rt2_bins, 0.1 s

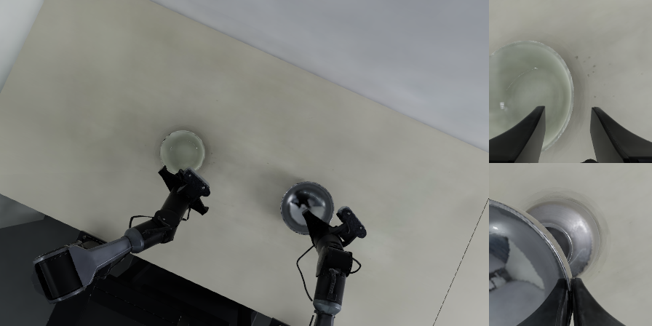R 337 -238 158, 22 4 -98, -47 -87 -14, 4. L 315 130 89, 56 5 -83, -35 -89 -29, 35. Camera 373 -3 1327, 3 1 -100, 42 -91 0

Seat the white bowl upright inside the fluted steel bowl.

0 128 126 128 128 128 127 255 128 128 128 128 128 129 161
